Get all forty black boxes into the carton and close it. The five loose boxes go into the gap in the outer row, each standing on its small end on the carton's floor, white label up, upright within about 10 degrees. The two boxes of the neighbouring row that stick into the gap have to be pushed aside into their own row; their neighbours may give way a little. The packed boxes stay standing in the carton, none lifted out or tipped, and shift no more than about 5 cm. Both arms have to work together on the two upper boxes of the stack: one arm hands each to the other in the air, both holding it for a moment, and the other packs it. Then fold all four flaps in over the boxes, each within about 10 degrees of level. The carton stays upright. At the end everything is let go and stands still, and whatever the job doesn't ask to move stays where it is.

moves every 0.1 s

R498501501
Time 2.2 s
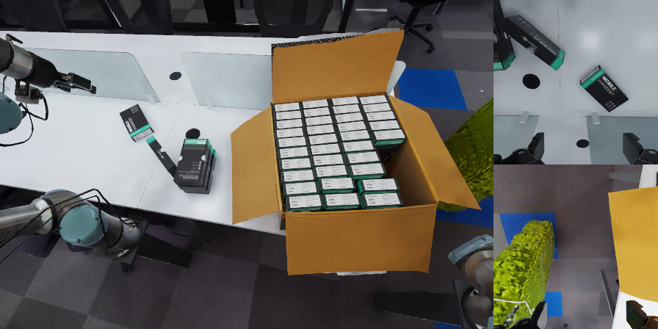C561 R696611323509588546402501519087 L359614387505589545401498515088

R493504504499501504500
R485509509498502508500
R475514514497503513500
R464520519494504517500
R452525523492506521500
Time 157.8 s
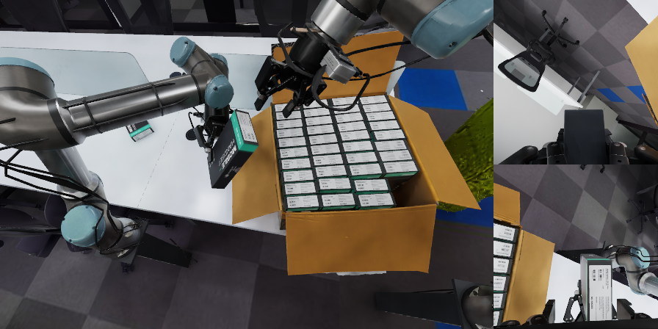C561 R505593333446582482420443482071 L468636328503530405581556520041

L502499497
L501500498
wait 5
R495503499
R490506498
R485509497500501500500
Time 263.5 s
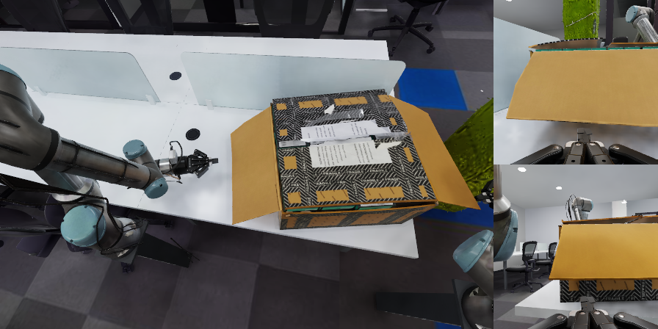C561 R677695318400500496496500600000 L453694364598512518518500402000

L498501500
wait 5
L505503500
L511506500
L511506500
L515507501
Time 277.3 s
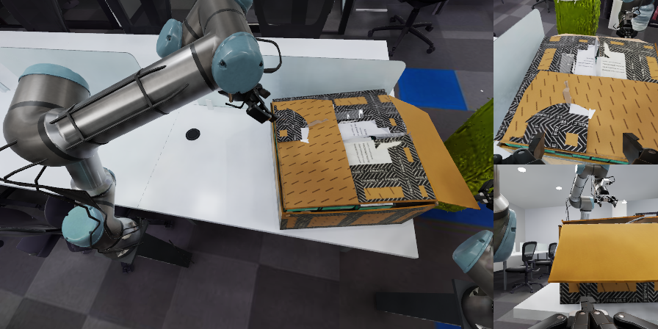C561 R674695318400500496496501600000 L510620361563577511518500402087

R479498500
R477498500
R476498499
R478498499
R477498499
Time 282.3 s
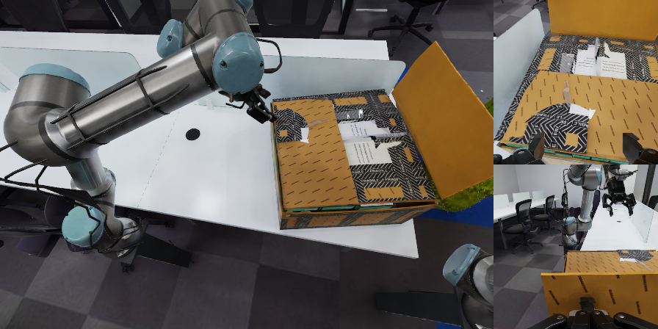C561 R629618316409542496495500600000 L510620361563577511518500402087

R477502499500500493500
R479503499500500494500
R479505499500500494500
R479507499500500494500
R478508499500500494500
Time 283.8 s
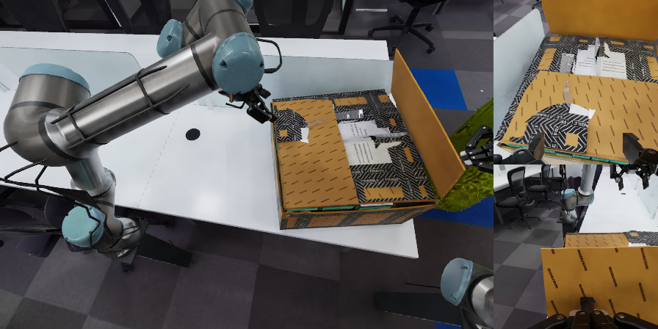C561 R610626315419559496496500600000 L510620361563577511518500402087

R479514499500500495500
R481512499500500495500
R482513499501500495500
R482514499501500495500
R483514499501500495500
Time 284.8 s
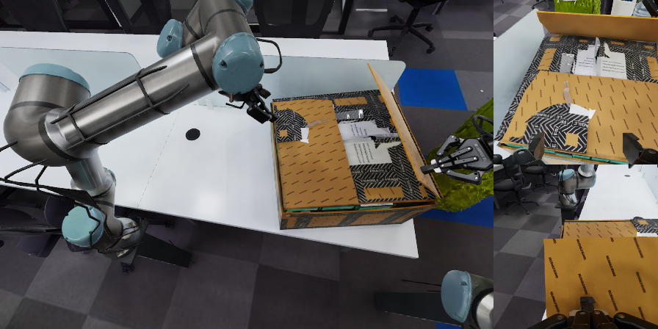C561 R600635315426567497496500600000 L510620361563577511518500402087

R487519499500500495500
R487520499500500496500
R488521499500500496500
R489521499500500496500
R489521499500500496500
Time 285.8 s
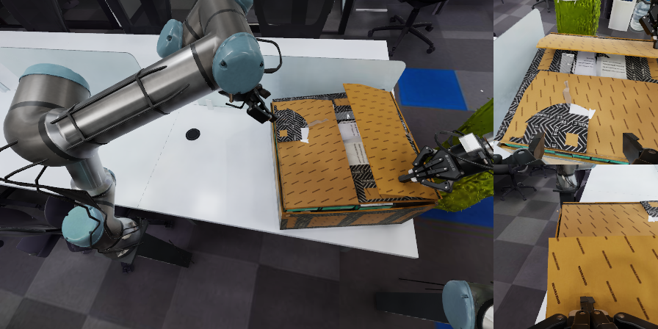C561 R593647315432573497496500600000 L510620361563577511518500402087

R491522499500500497500
R491522499500500497500
R492520499
R493520499500500497500
R494519499
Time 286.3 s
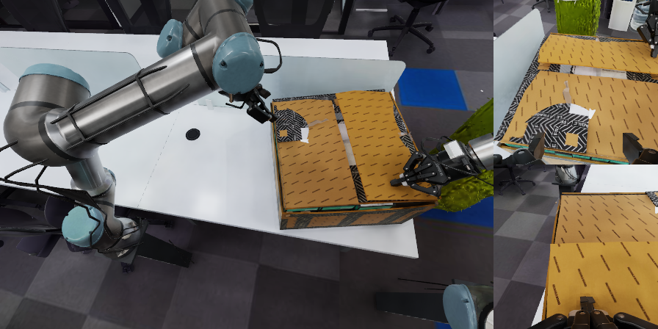C561 R591653315434575497496500600000 L510620361563577511518500402087

R495517500
R496514500500500498500
R497509500
R498505500
R503490499500500499514
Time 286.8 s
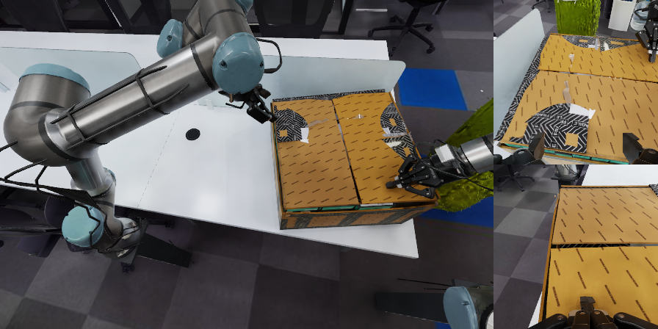C561 R589657315435576497496500600000 L510620361563577511518500402087

R507477500
R525460500500500499526
R541447501500500500526
R555439501500500500540
R564434501500500500534
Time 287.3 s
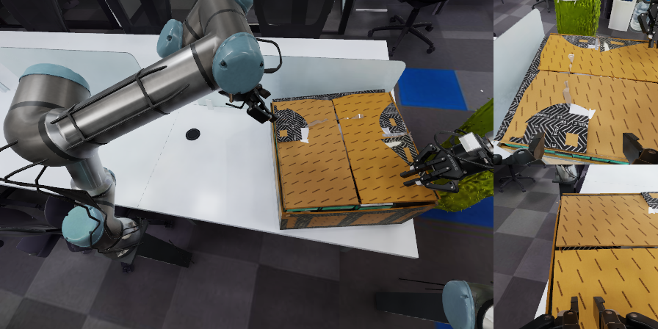C561 R598645315436577497496500600023 L510620361563577511518500402087

R551448500500500500540
R553447500500500500540
R556446500500500500535
R558445500500500500539
R559444500500500500532
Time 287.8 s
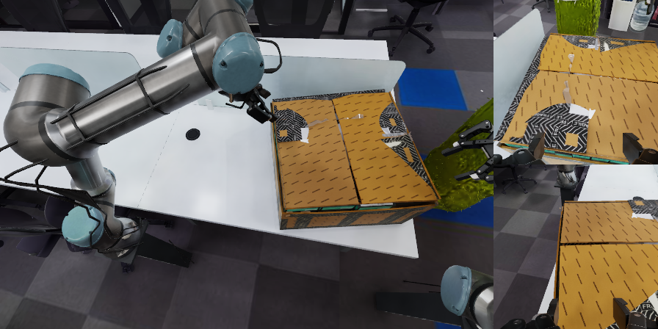C561 R615629316436577497496500600066 L510620361563577511518500402087

R544458500500500500524
R530472500500500500519
R517484499500500500508
R508492500
R504496500
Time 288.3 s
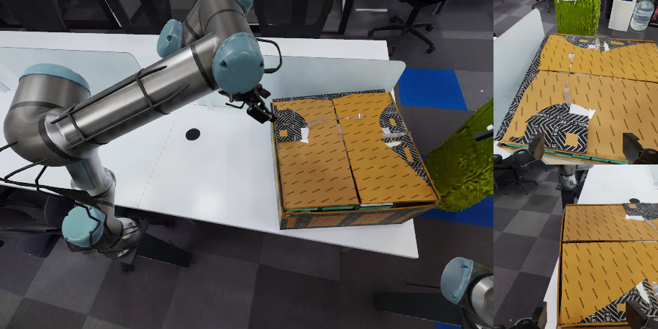C561 R624620316436577497496500600087 L510620361563577511518500402087

R502498500
hold
hold
hold
hold
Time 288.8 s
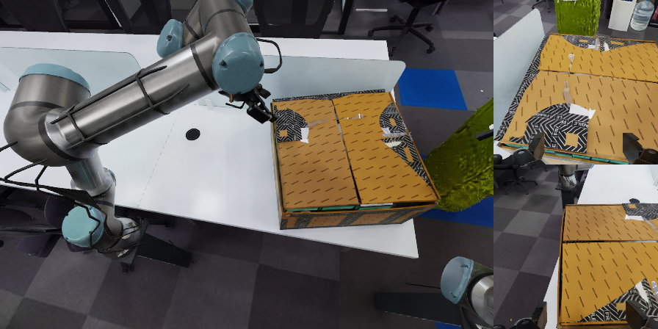C561 R624620316436577497496500600087 L510620361563577511518500402087

hold
hold
hold
hold
hold
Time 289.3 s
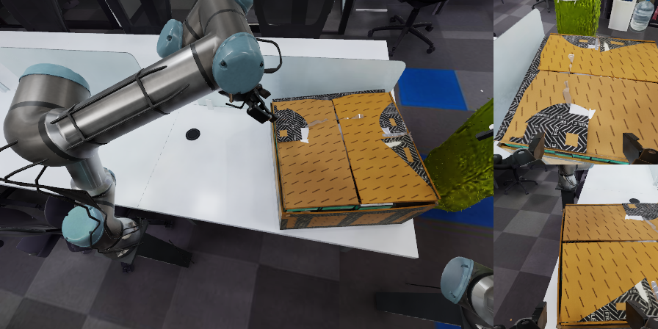C561 R624620316436577497496500600087 L510620361563577511518500402087

hold
hold
hold
hold
hold
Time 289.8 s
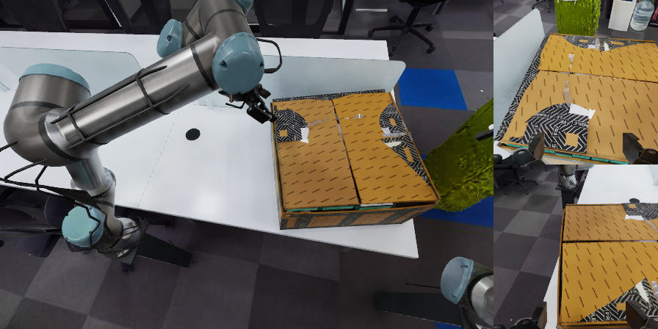C561 R624620316436577497496500600087 L510620361563577511518500402087

done
